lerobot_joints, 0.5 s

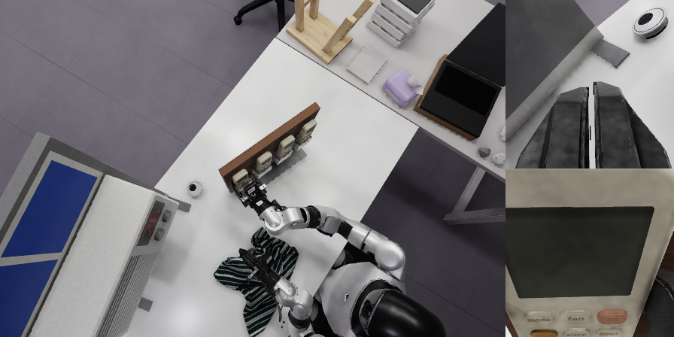R joints -63 -13 18 18 59 43 -71, 468 -117 239, 88 -36 -31, -38 -93 1, 46. L joints -18 8 -35 -40 39 71 -16, 351 63 177, 97 -15 -21, -25 -77 -59, 0. Camera 352 8 1089, 12 -19 -97, -85 -53 0
{"right_j1.pos": -63.3, "right_j2.pos": -13.1, "right_j3.pos": 17.9, "right_j4.pos": 18.0, "right_j5.pos": 58.6, "right_j6.pos": 43.5, "right_j7.pos": -71.5, "right_grip.pos": 60, "left_j1.pos": -18.2, "left_j2.pos": 8.3, "left_j3.pos": -35.1, "left_j4.pos": -39.8, "left_j5.pos": 39.4, "left_j6.pos": 70.8, "left_j7.pos": -15.5, "left_grip.pos": 0}

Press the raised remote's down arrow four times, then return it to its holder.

{"right_j1.pos": -63.2, "right_j2.pos": -13.0, "right_j3.pos": 17.9, "right_j4.pos": 17.9, "right_j5.pos": 58.3, "right_j6.pos": 43.5, "right_j7.pos": -71.4, "right_grip.pos": 88, "left_j1.pos": -18.2, "left_j2.pos": 8.3, "left_j3.pos": -35.1, "left_j4.pos": -39.8, "left_j5.pos": 39.4, "left_j6.pos": 70.8, "left_j7.pos": -15.5, "left_grip.pos": 0}
